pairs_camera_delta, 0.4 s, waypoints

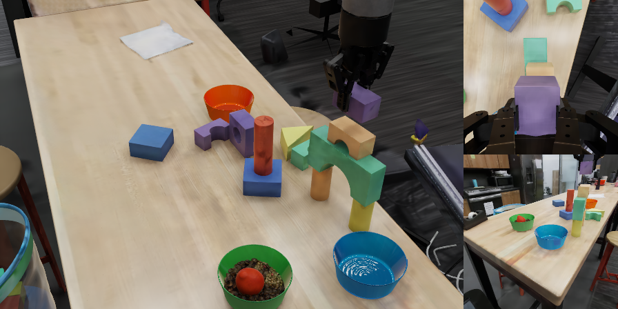R 203 -96 925, 0 80 60, 83 -34 44, 30. Camera 729, 0 -80 -60

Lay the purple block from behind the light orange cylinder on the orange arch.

position x=-1 y=+25 z=+18 rotation rx=+0.0 ry=+0.6 rz=+0.5 grip=-30
